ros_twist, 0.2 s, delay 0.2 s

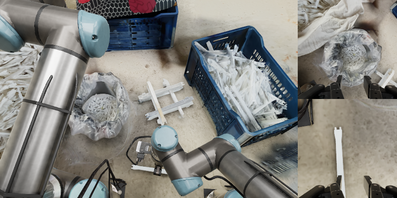R 160 15 65, -1 0 -100, 99 -16 -1, 45. L 373 300 413, 0 0 -100, 83 -56 0, 44. Camera -31 46 963, 47 3 -88, 6 -100 0

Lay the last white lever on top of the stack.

right_twist: {linear: {x: 0.002, y: 0.001, z: -0.004}, angular: {x: 0.01, y: 0.00, z: 0.00}}
right_gripper: {position: 0.044}
left_twist: {linear: {x: 0.000, y: 0.000, z: 0.000}, angular: {x: 0.00, y: 0.00, z: 0.00}}
left_gripper: {position: 0.044}
